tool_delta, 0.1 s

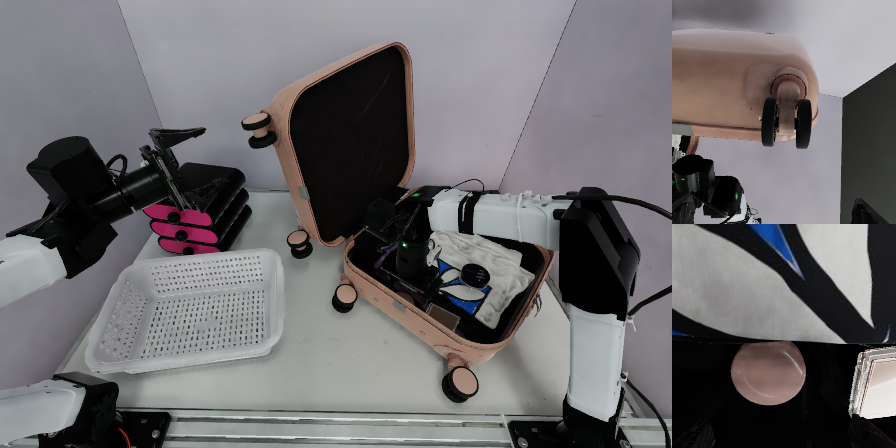R 167 580 440, 10 99 5, 75 -4 -66, 73. L -211 280 491, 74 -10 66, -20 -98 8, 88. Camera 670, 1 66 75, 100 -2 0

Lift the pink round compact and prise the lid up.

R497496499501503501499 L500500500500500500501
